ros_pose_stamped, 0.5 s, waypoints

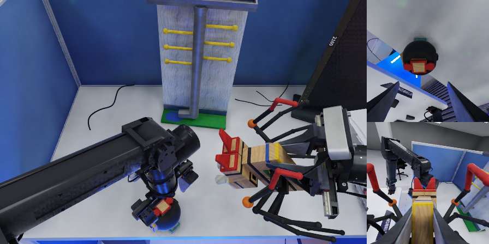R 218 -159 353, 25 95 -18, 97 -23 11, 31. L 242 21 116, -4 -10 -99, 69 -72 4, 87. Camera -2 2 703, 65 -3 -76, -3 -100 1
right_pose: {position: {x: 0.2182, y: -0.1588, z: 0.3532}, orientation: {x: -0.582, y: -0.502, z: -0.527, w: 0.362}}
right_gripper: {position: 0.0312}
left_pose: {position: {x: 0.2423, y: 0.0214, z: 0.1159}, orientation: {x: 0.927, y: 0.372, z: -0.036, w: 0.038}}
left_gripper: {position: 0.0874}

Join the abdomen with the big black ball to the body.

right_pose: {position: {x: 0.2176, y: -0.1585, z: 0.3539}, orientation: {x: -0.580, y: -0.502, z: -0.528, w: 0.363}}
right_gripper: {position: 0.0000}
left_pose: {position: {x: 0.2471, y: 0.0364, z: 0.1021}, orientation: {x: 0.930, y: 0.368, z: -0.006, w: 0.004}}
left_gripper: {position: 0.0875}
